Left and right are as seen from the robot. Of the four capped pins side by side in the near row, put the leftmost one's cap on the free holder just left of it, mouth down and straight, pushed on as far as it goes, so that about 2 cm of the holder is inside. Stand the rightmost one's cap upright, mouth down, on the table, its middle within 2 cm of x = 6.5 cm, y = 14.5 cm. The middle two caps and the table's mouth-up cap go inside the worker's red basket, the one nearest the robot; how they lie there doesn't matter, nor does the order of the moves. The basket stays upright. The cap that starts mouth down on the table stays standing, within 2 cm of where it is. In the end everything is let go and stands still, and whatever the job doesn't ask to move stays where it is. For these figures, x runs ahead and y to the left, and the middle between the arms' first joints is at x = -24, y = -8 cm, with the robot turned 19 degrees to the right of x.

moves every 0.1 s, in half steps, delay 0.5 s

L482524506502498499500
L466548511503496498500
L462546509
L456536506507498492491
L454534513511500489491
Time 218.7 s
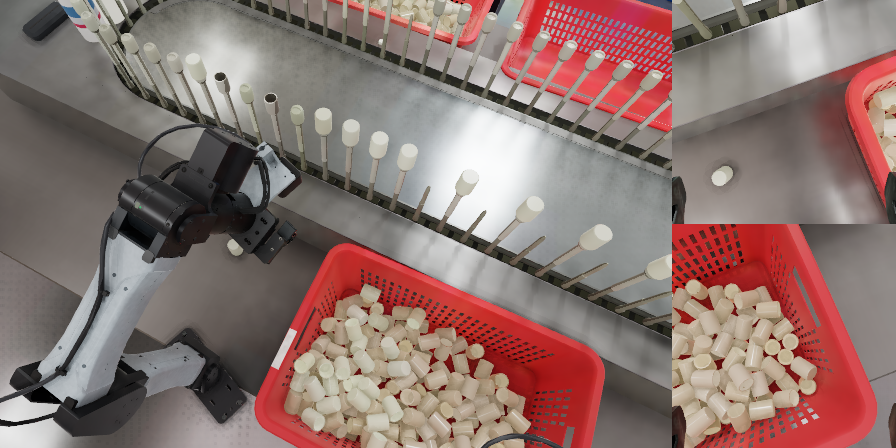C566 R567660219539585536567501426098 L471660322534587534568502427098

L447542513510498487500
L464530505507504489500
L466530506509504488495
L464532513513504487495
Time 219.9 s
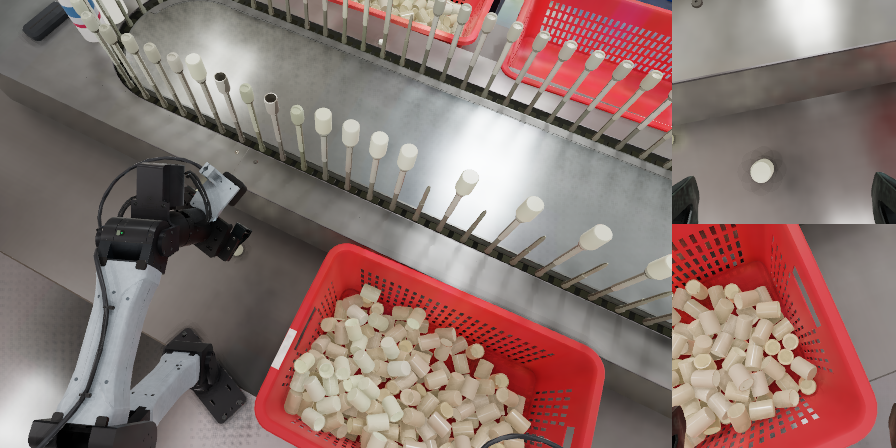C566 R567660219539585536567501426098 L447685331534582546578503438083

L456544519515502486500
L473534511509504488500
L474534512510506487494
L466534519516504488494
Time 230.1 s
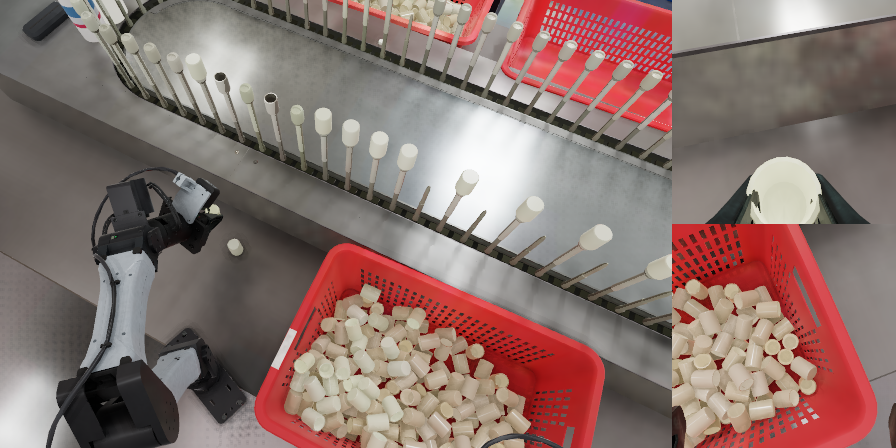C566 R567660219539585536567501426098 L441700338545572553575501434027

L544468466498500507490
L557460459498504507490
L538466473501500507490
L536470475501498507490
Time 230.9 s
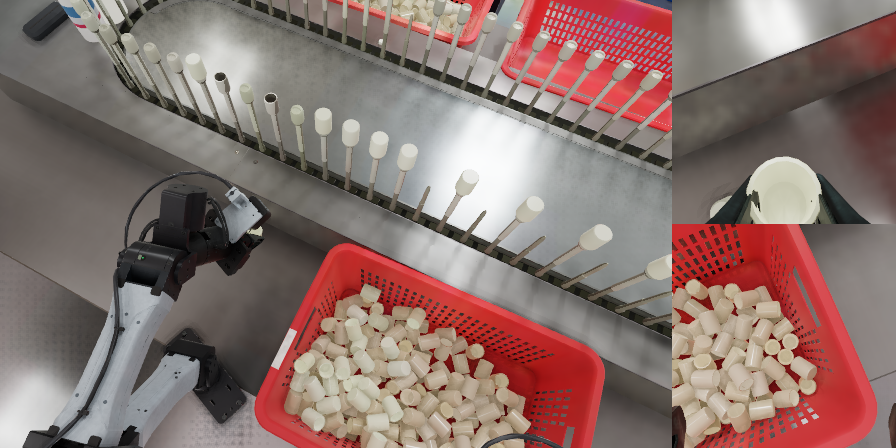C566 R567660219539585536567501426098 L462688324548576543563504423027

L544484469498498507490
L557480459498502507490
L538482473501496504490
L538486473502494506490
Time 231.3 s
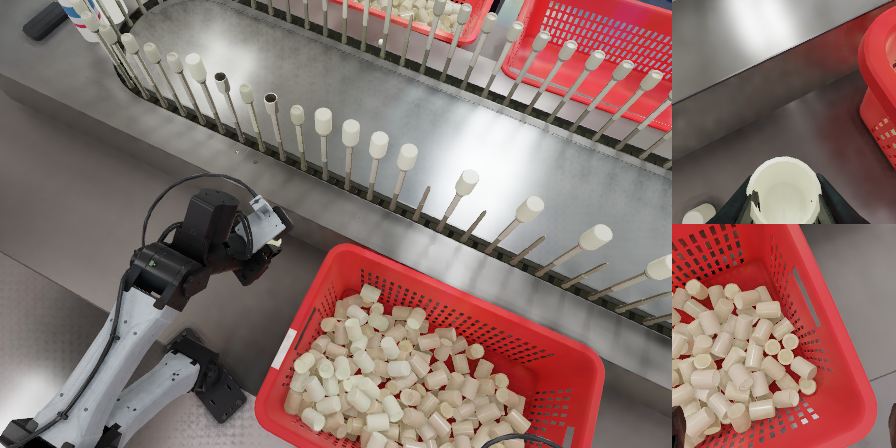C566 R567660219539585536567501426098 L472683317549579538558504418027

L544488469501496507490
L557488459501500507490
L539490475501496504490
L539492472501496504490
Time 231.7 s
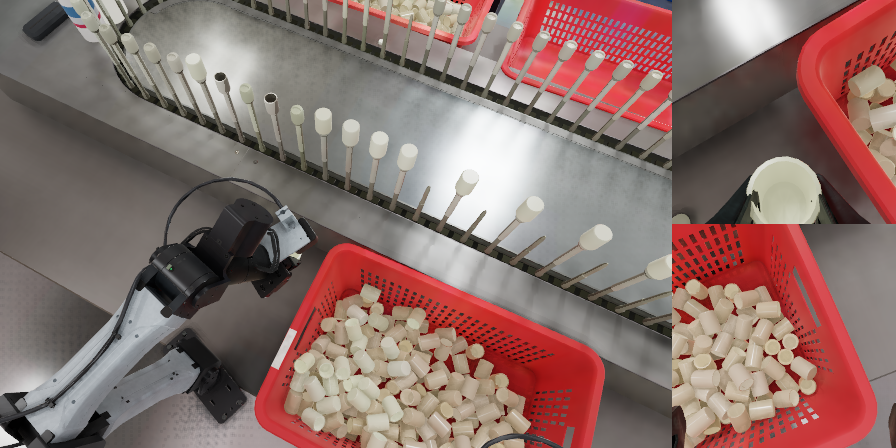C566 R567660219539585536567501426098 L481681310549581532552503414027

L545492467501498504490
L560494456501502504490
L541494471
L541496471502500503490
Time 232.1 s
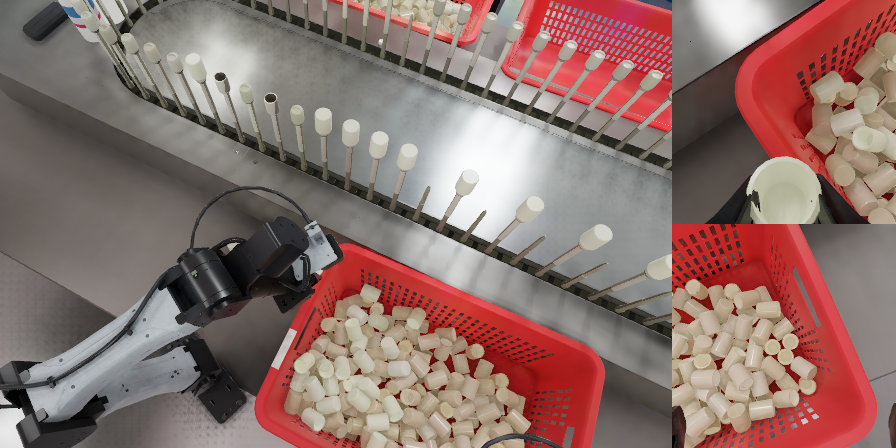C566 R567660219539585536567501426098 L490681303548583528547503412027

L547498466502502503490
L561502455501506504490
L544502469
L536520475501500504490
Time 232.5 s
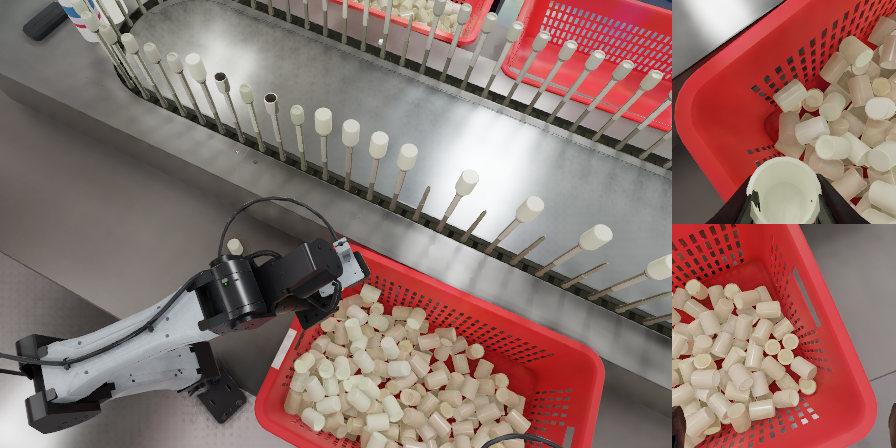C566 R567660219539585536567501426098 L500681295547585523542502409027

L534536476502500506490
L541554468502504506490
L529552475503502508490
L512570483503498508490
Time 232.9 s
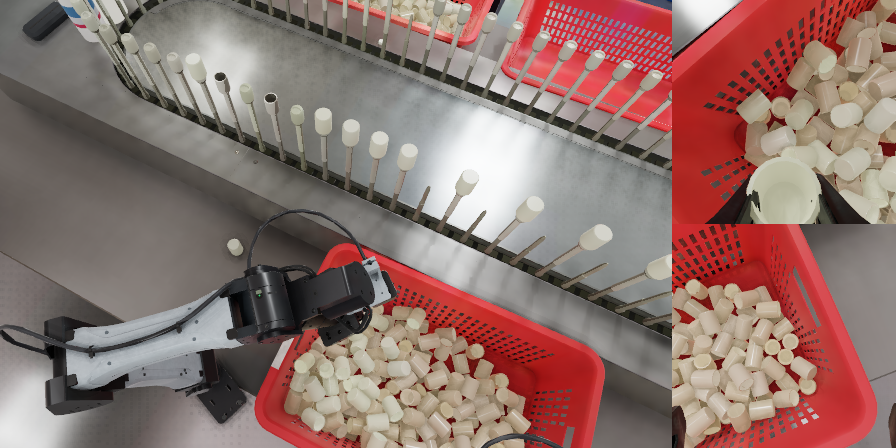C566 R567660219539585536567501426098 L508682288545587518536501407027

L506588488505496506490
L502604486505494509490
L494590489504494512490
L488588494505494509490
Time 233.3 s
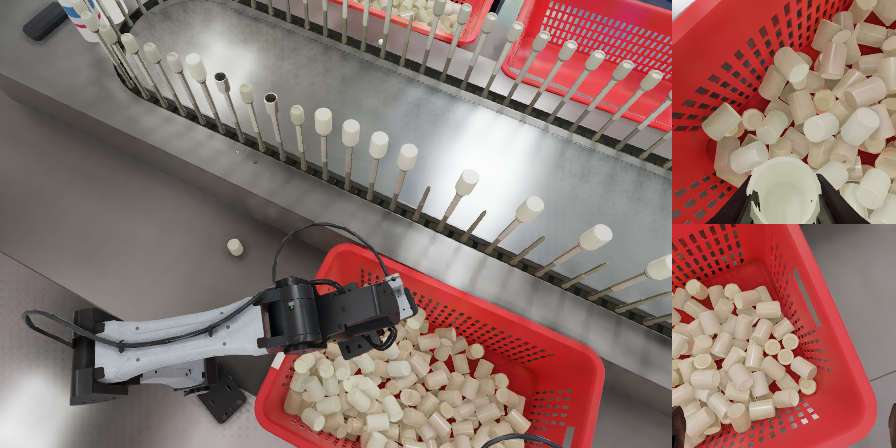C566 R567660219539585536567501426098 L515687283545588515533500405027

L489590499506494505490
L485600497506496508490
L482596496506496511490
L480586498506496511490
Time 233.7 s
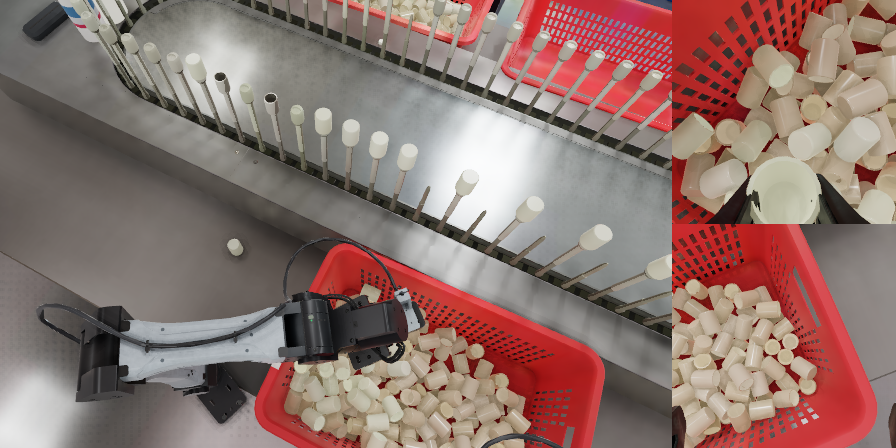C566 R567660219539585536567501426098 L518699280545588515532499405027

L480560498505496509516
L480540498505496509516
L483524498505498506512
L483522498505498506500
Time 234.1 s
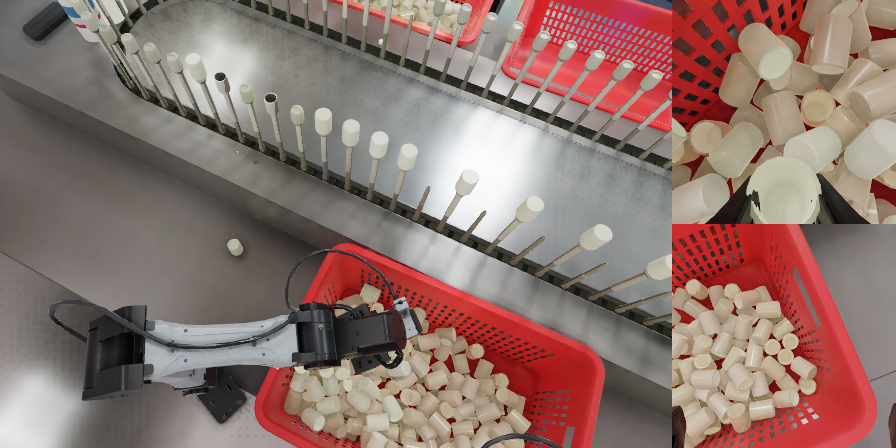C566 R567660219539585536567501426098 L520711280546588515533499406027

L485522497505498506500
L485522497505498506500
L493486498504498502500
L500448497506498498500
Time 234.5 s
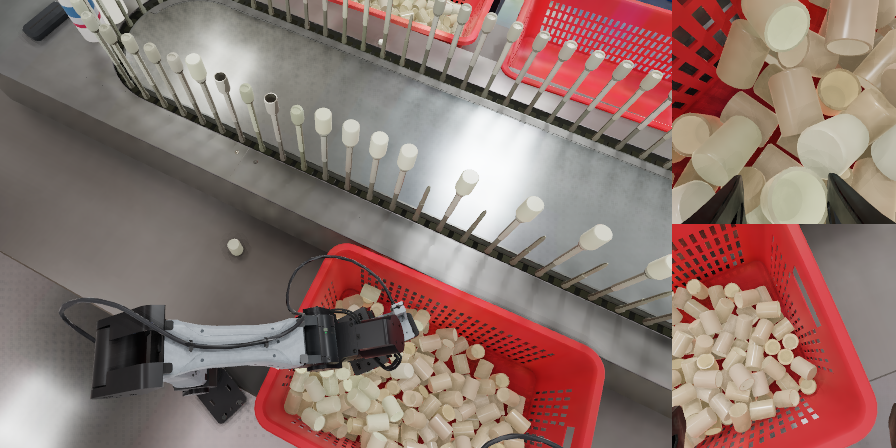C566 R567660219539585536567501426098 L519716280544588516534500406042

L502408506505498496500
L512372516504498489500
L504360532505498486500
L497364545506498488500
L493394543505500491500
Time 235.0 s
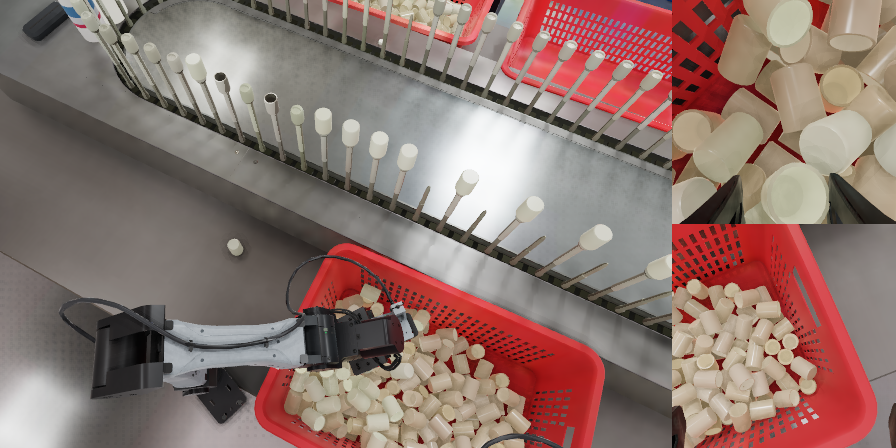C566 R567660219539585536567501426098 L517715280541590515534501406042

L496420534505504494500
L495450519504504495500
L497466512505504496500
L496480505
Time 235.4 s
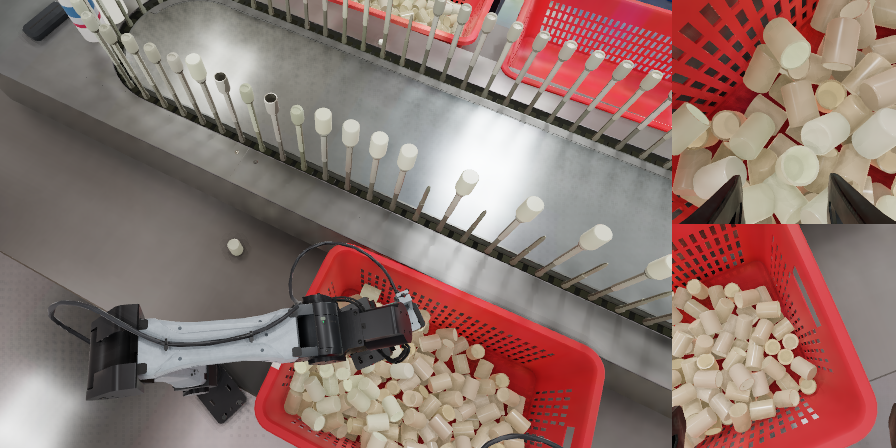C566 R567660219539585536567501426098 L517697284541590516536500407042

L498484504
L498488504
L498488504
L497490502
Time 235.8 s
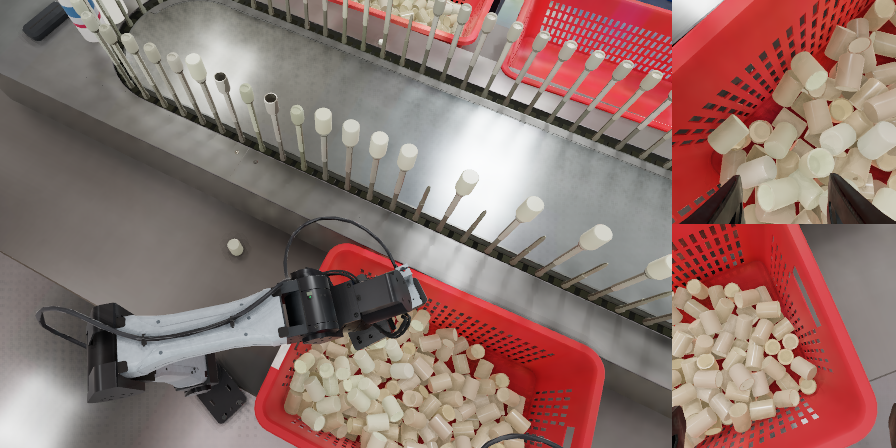C566 R567660219539585536567501426098 L517688288543589517536500407042

L497490502
L497490502
L497490502
L497490502
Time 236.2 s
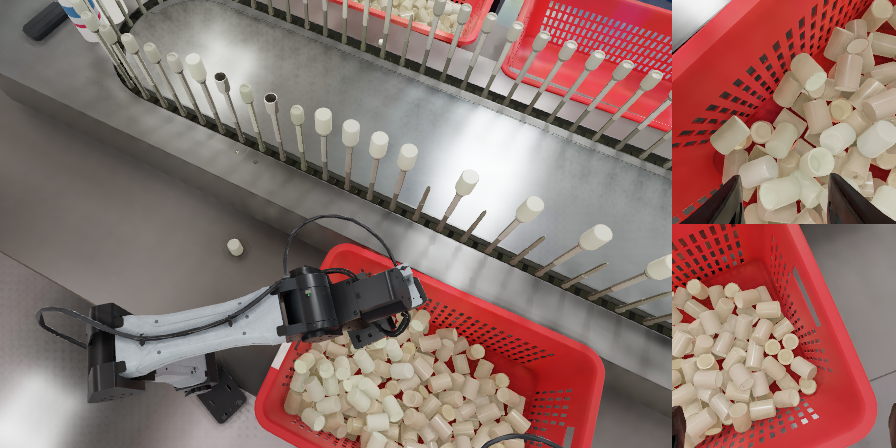C566 R567660219539585536567501426098 L517687288543589517535500406042

L497490502
L498490504
L498490504
L500490503
L498492501
L498494501
L498494501
L498494501
L498494501
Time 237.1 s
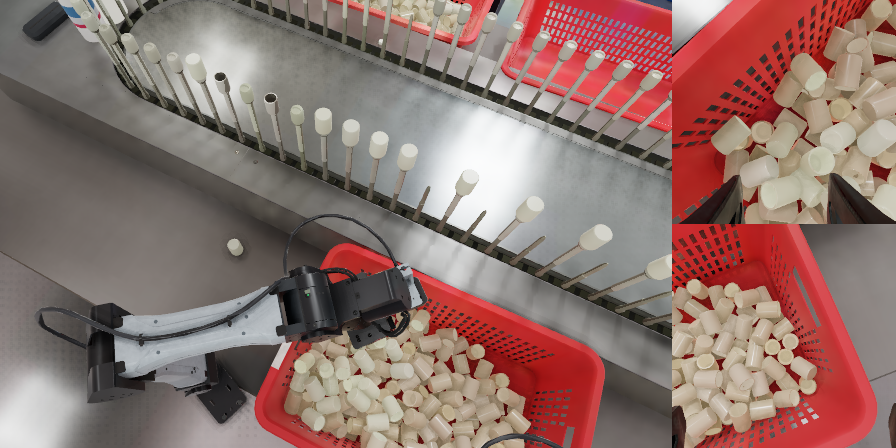C566 R567660219539585536567501426098 L517687288543589517534501406042

L498494501
L498494501
L498494501
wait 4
L483500521504492499500
L465502537509484498500
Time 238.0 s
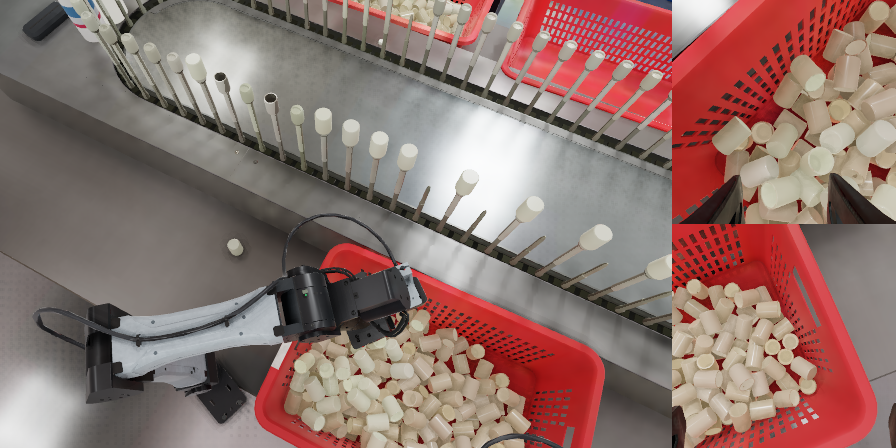C566 R567660219539585536567501426098 L517686288544588517534501406042

L453492557511474494500
L446492567512470493500
L455500560509472495500
L454502558509472495500
L453502560509470495500
L454504556508472497500
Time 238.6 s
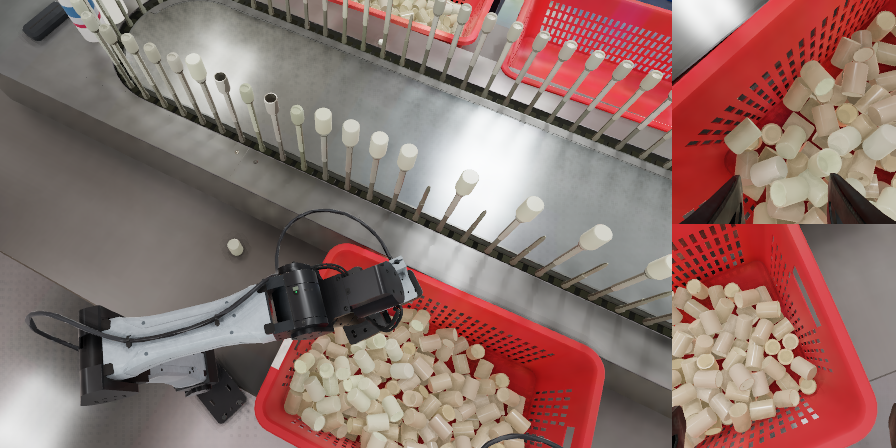C566 R567660219539585536567501426098 L514682293547585522540502408042

L454500558508470497500
L452500562508468494500
L457504559506470495500
L454502558506470495500
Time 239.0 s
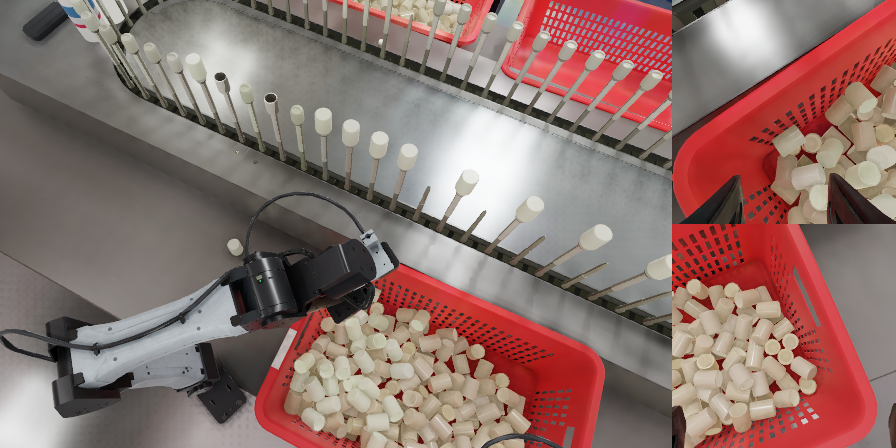C566 R567660219539585536567501426098 L507676303549580535552505415042

L454502561506470495500
L457504556506472495500
L453492564508468491500
L446480574510464487500
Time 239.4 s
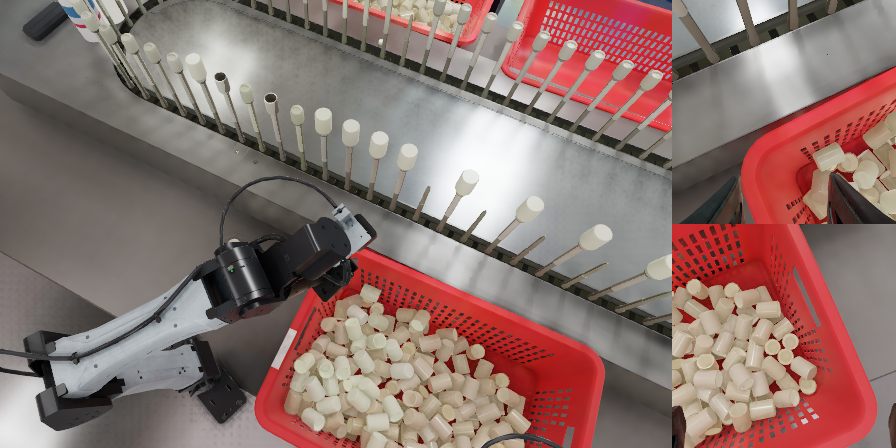C566 R567660219539585536567501426098 L500670313548574547565507424042

L449466588512460483500
L457456589514460482500
L477450588506474488500
L495450592498488497500
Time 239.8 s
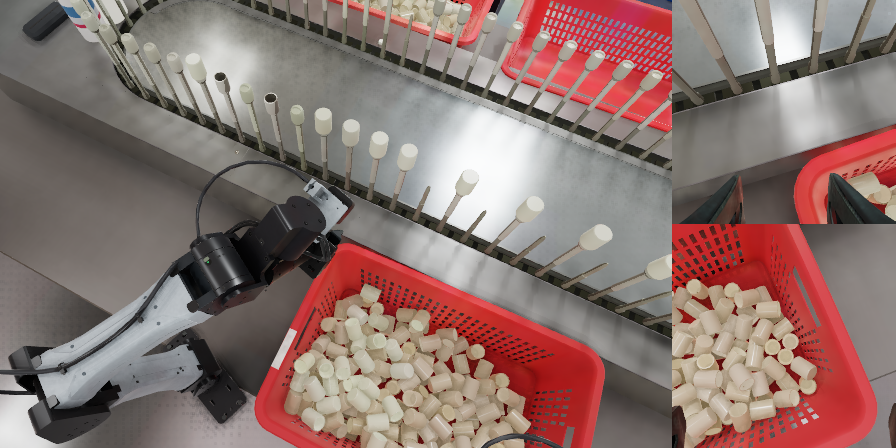C566 R567660219539585536567501426098 L493664323546567559575506434042

L509470574491498502500
L521490550491504502500
L524502527493508501500
L519506518496506501500
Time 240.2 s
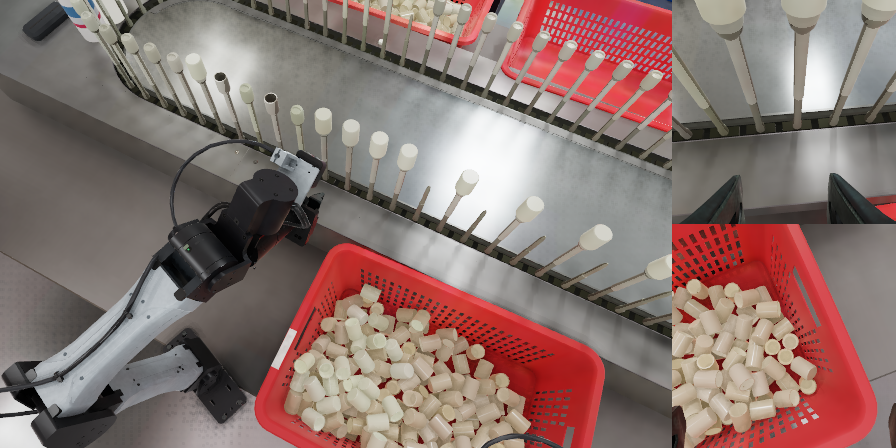C566 R567660219539585536567501426098 L485654337539556573587504451042

L516514511494506502500
L513518507494504502500
L512520509494504502500
L512520509494504502500
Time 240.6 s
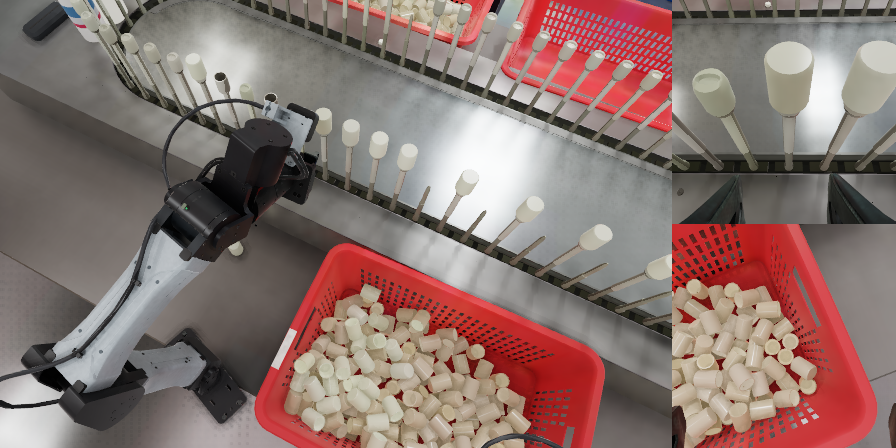C566 R567660219539585536567501426098 L485648347535557574589503455042

L512520509494504502500
L512520509494504502500
L512520509494504502500
L512520509494504502500
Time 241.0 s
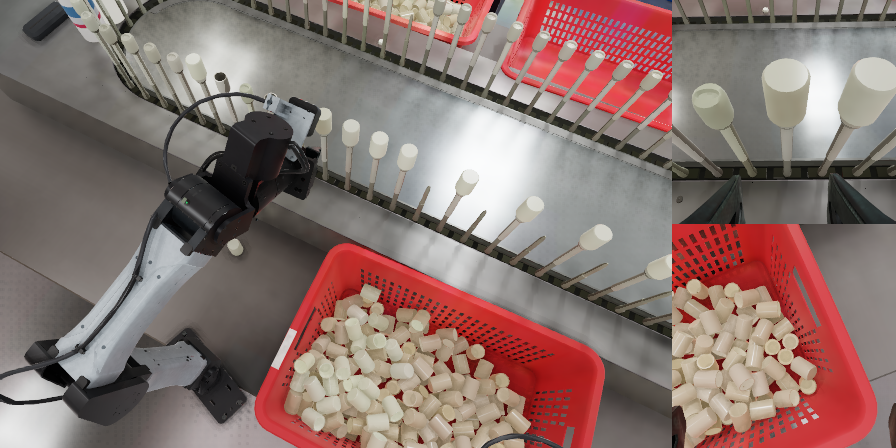C566 R567660219539585536567501426098 L485647347536557574589503454042

L509518505494504502500
L507510502
L503502500
hold
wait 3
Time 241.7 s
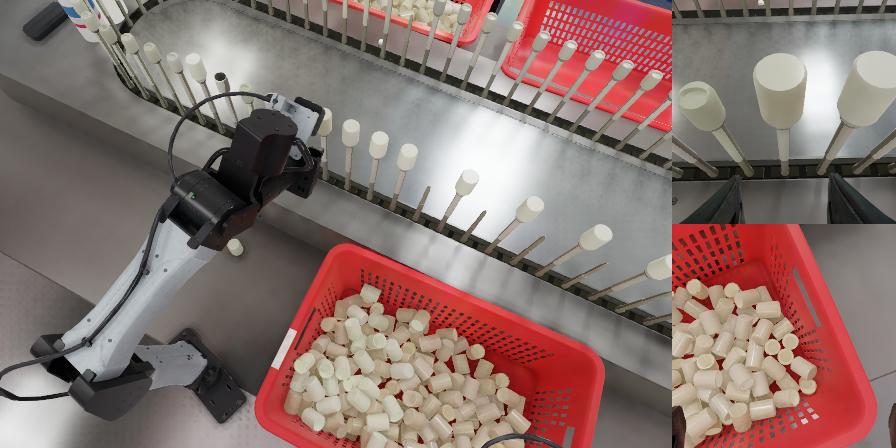C566 R567660219539585536567501426098 L486649348537560571588503453042

L508500517
L513496530
L522496548
L527496558502500499500
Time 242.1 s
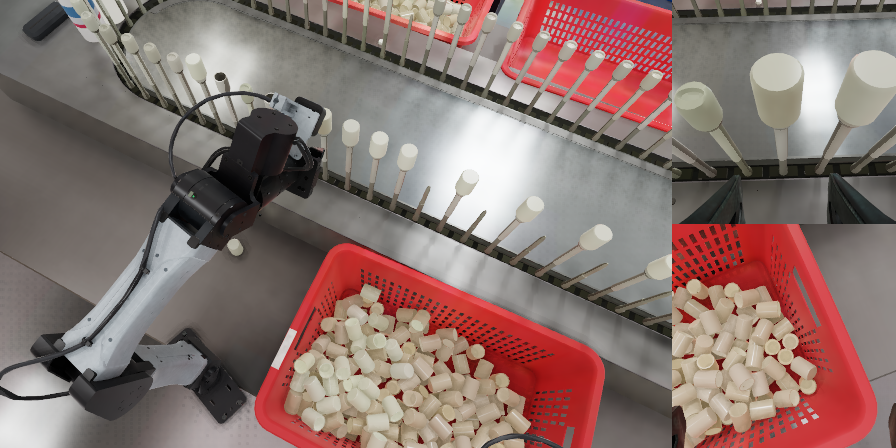C566 R567660219539585536567501426098 L486649348537560571588503452042

L528498552
L524498544
L518494529
L512492521
L507492509503500498473
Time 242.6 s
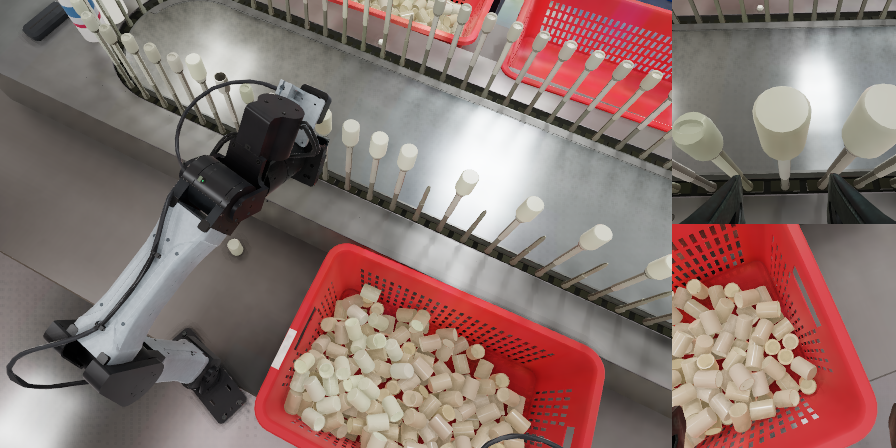C566 R567660219539585536567501426098 L489649355536560571588503453042

L505492506503500498473
L504494505502500499486
L504494505502500499489
L504496505502500499489
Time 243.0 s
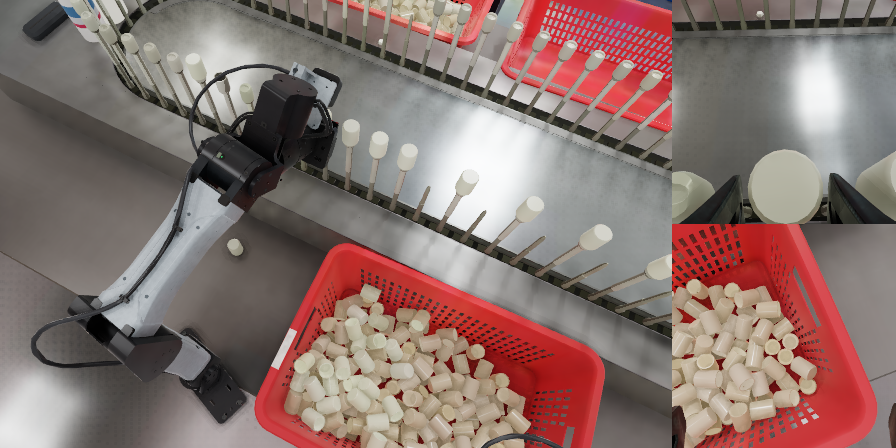C566 R567660219539585536567501426098 L492649361536560571588503453042

L502498503502500499489
L502482503503500498490
L501464502504498499490
L502450503508498497490
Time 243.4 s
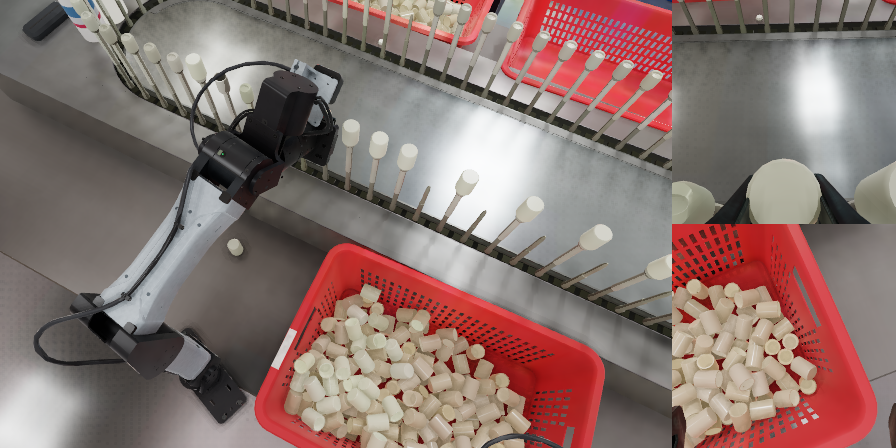C566 R567660219539585536567501426098 L493649361537560571588502452027

L501444504508498497490
L489464509
L474480515
L462500519
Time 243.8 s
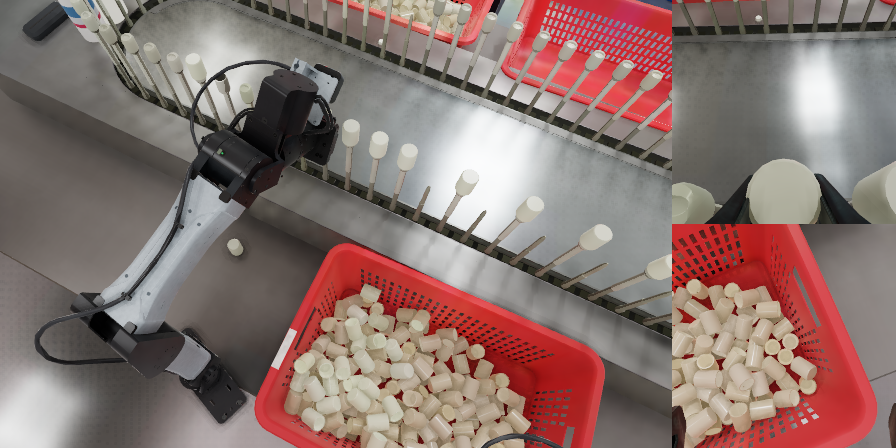C566 R567660219539585536567501426098 L493647361537560571588502452027

L465506517
L476510511
L482512506
L484512502498506501490
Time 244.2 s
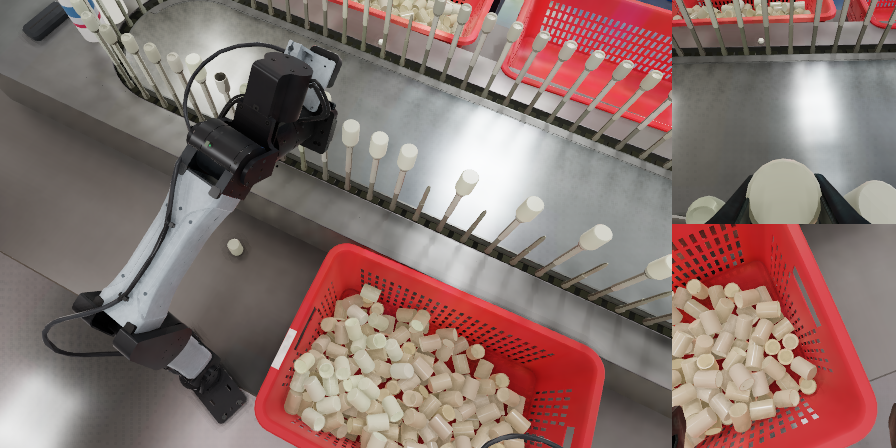C566 R567660219539585536567501426098 L491639363537557574588502453027

L486510501
L487506500
L489502499
L492502499
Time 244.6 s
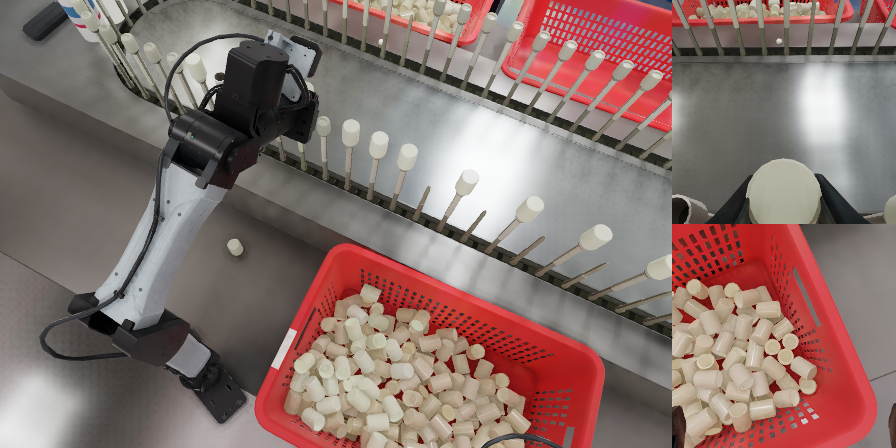C566 R567660219539585536567501426098 L485638366536556574589502455027

L494498499
L496494498
L499494498
hold
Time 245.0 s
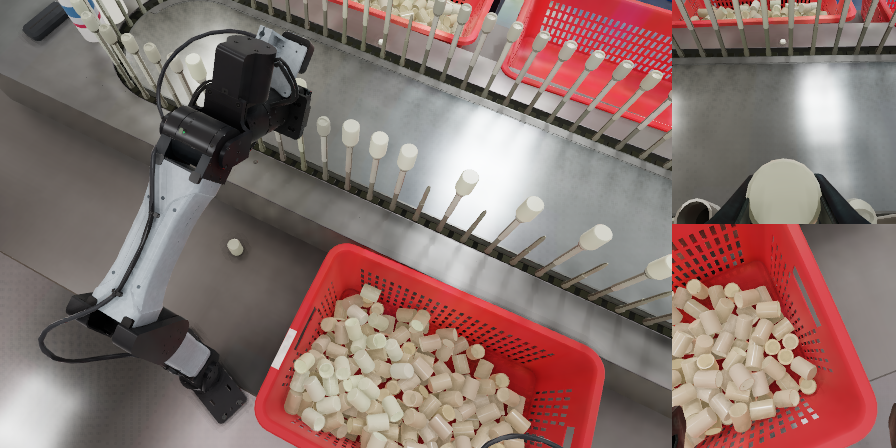C566 R567660219539585536567501426098 L482639367537557573588503453027

hold
hold
hold
L500508500
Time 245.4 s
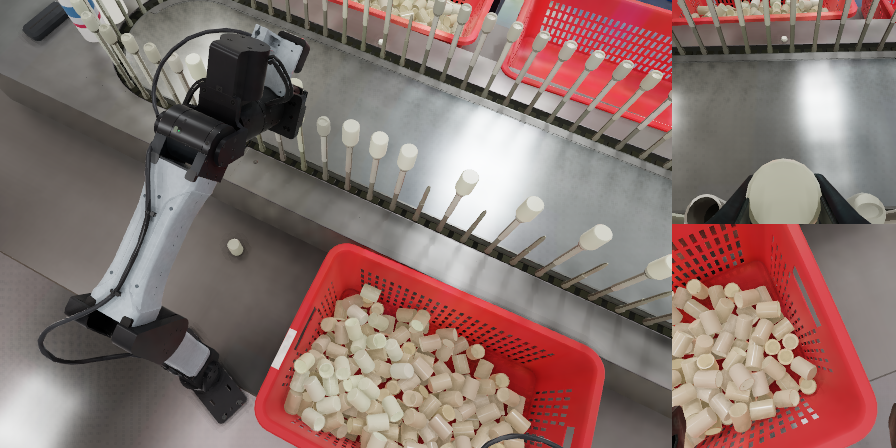C566 R567660219539585536567501426098 L481639367537557573588503453027

L500514497497500500490
L500520497494500502490
L499526498494500502490
L499532498492500503490
L498538497491500505490
L499538496491500505490
L499536496491500505490
L499536496491500505490
L499538496491500505490
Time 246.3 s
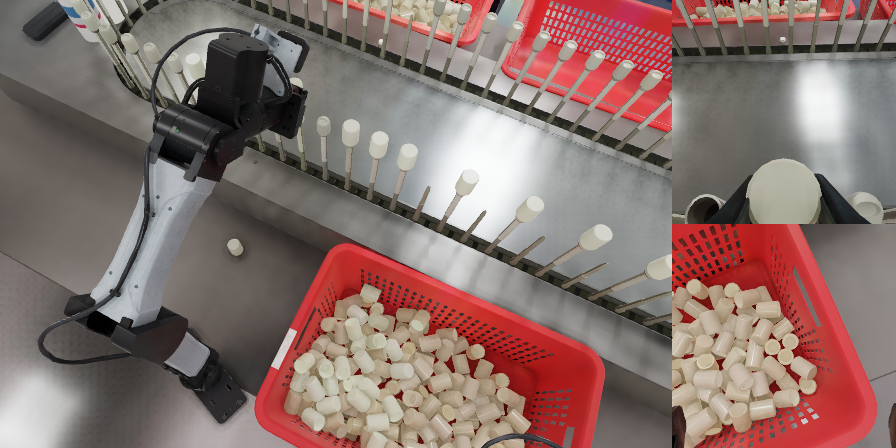C566 R567660219539585536567501426098 L481639367538558572588502452027

L499540496491500505490
L499540496491500505490
L499538496491500505490
L500534497492500503490
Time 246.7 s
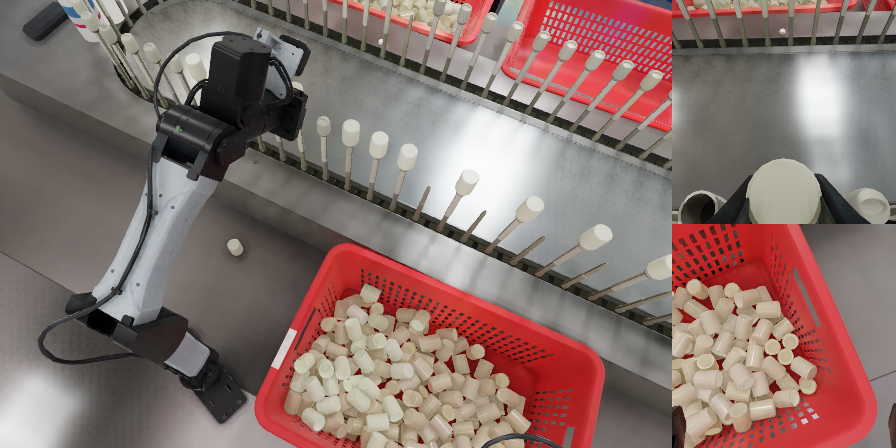C566 R567660219539585536567501426098 L481641367537559571588502452027

L500536497492500503490
L499538498491500505490
L499534498492498503490
L500534500492498503490
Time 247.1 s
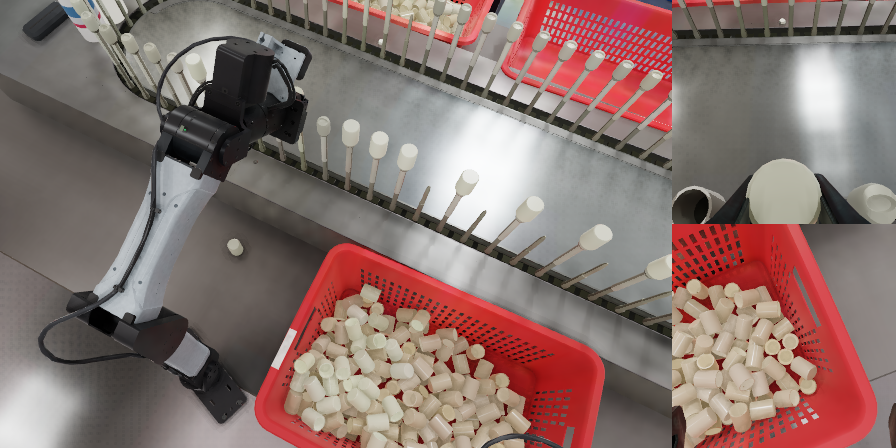C566 R567660219539585536567501426098 L481644367536562570588502452027

L500540500492498503490
L500538500492500503490
L499540498492498503490
L499536498492498503490
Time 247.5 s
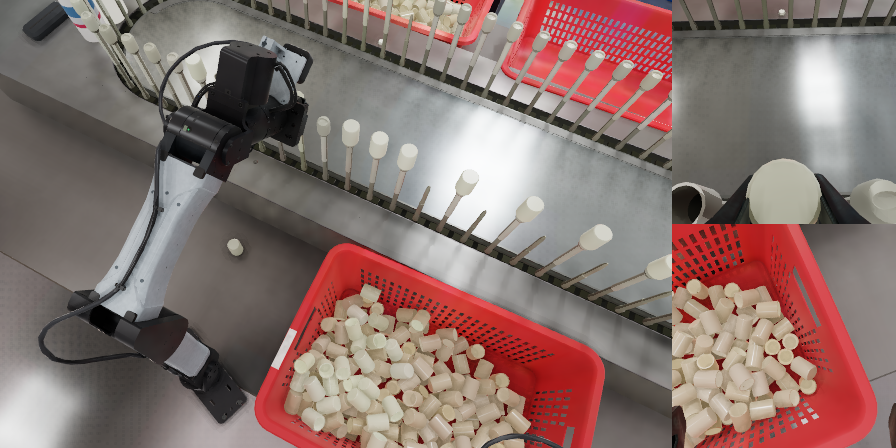C566 R567660219539585536567501426098 L481646367536563569588502452027

L499536498492498503490
L500500500500500500490
hold
hold
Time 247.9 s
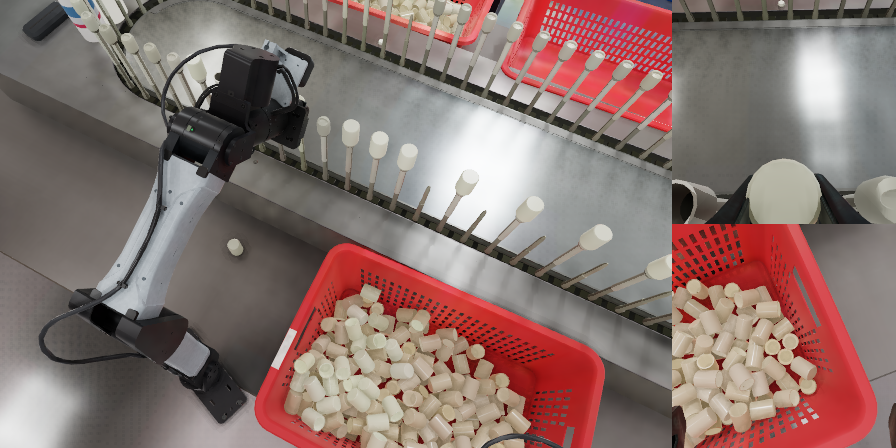C566 R567660219539585536567501426098 L481649367535565567588502452027

hold
L500500500500500500516
L500500500500500500516
L500500500500500500512
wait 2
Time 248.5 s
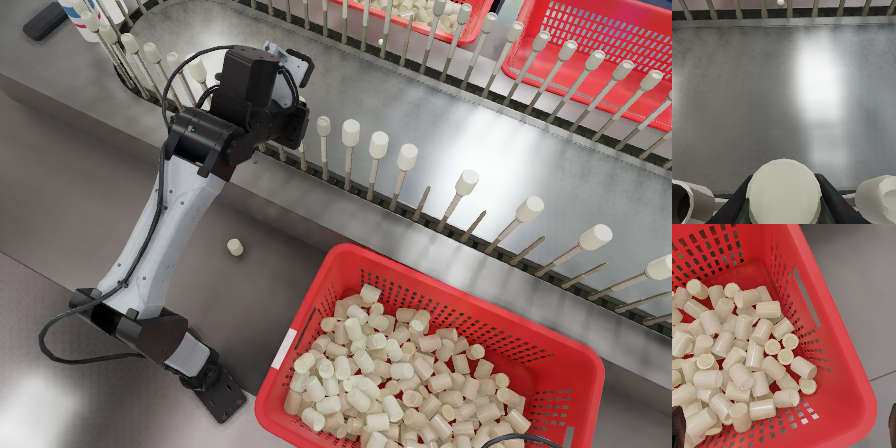C566 R567660219539585536567501426098 L481649367535565567588502452027

hold
L490514477
L479528456500502500500
L476532427502506499500
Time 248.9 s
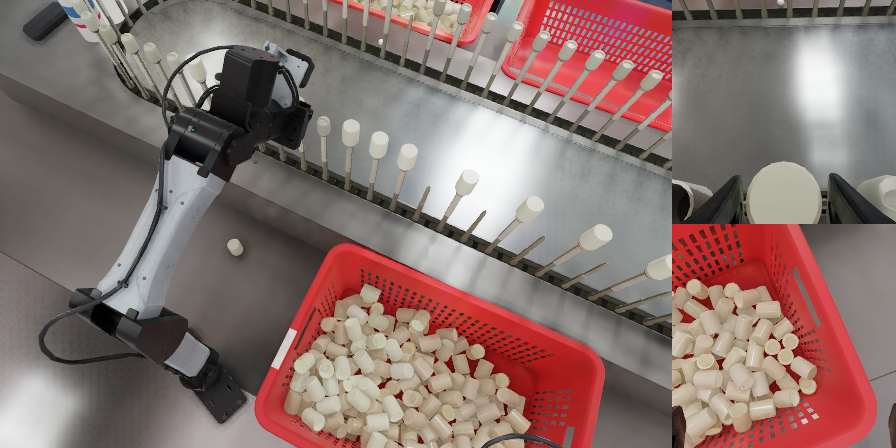C566 R567660219539585536567501426098 L481649367535565567588502452042

L481516411506510495500
L489508407511510494500
L521510413511510494500
L550518421508508497500
L555524437504504499500
L547514463503496498500
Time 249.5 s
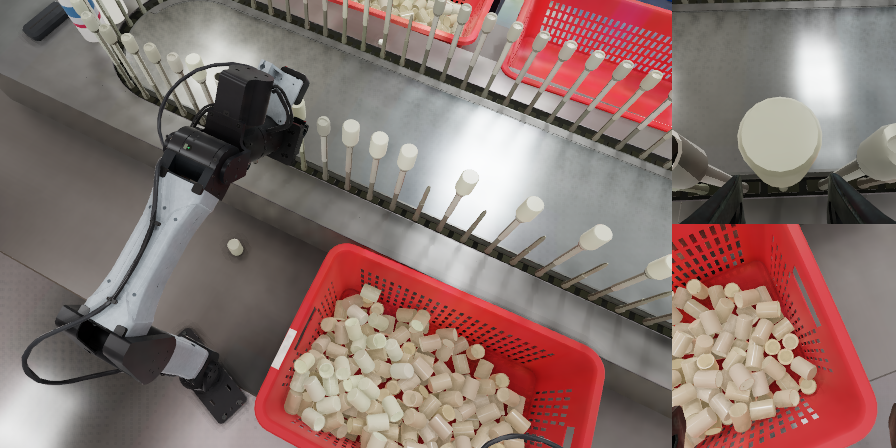C566 R567660219539585536567501426098 L478653359537565567587502451042

L539498482505492496500
L535488490505492496500
L533486497505492496500
L530480502506492495500
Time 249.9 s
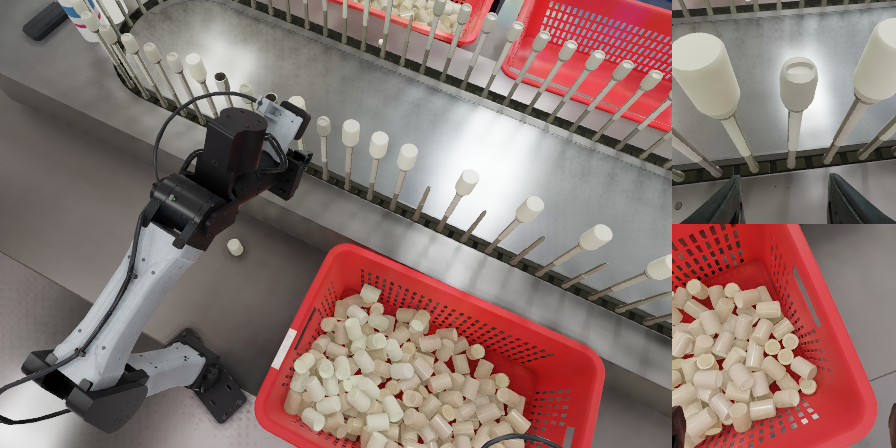C566 R567660219539585536567501426098 L485653346546559567582502443042

L521480501506492495500
L516482505505494496500
L515484506503494498500
L518486507500494497500
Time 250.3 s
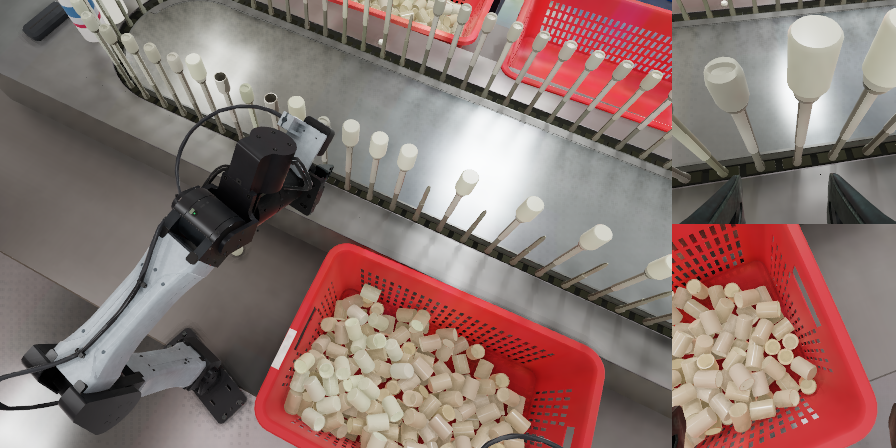C566 R567660219539585536567501426098 L492652343546557567581503442042

L519488505499496498500
L515492503
L508494501500494500500
L505496496501494502500
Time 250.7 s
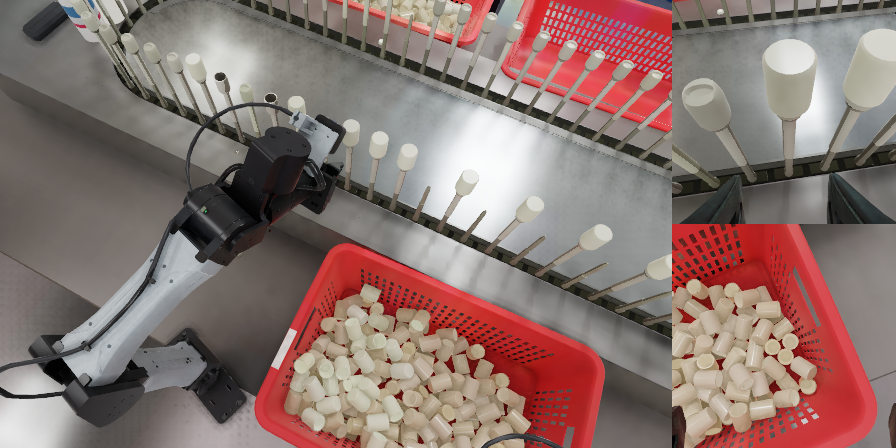C566 R567660219539585536567501426098 L495650344546556569582503442042

L500496500502494499500
L497498502500496497500
L497498502
hold
